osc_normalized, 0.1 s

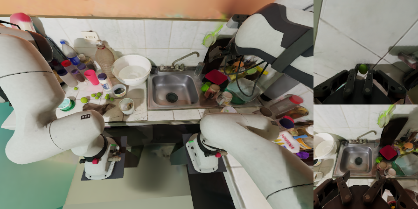R 350 -350 566, 48 2 -88, 2 -100 -1, 88. L 360 798 188, 13 -20 -97, 82 58 0, 34. Camera -110 6 882, 53 -5 -85, -5 -100 3

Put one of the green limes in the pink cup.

[0.000, 0.000, 0.000, 0.000, 0.000, 0.000, -1.00, -0.013, 0.001, 0.061, 0.006, 0.005, 0.006, 1.00]
